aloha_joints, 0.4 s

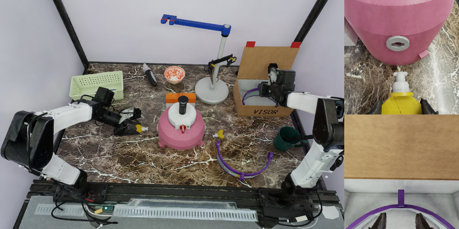R joints 4 105 62 6 0 -1, 502 -393 103, 80 1 -60, 1 -100 0, 34. L joints -15 86 46 -30 47 63, 248 199 95, 3 -78 -63, -100 -4 1, 42. Camera -198 36 863, 56 2 -83, 4 -100 0
[-0.263, 1.499, 0.800, -0.520, 0.829, 1.102, 0.46, 0.070, 1.833, 1.079, 0.112, -0.004, -0.013, 0.37]

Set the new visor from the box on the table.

[-0.263, 1.499, 0.799, -0.520, 0.829, 1.102, 0.35, 0.073, 1.879, 1.109, 0.121, 0.004, -0.016, 0.37]
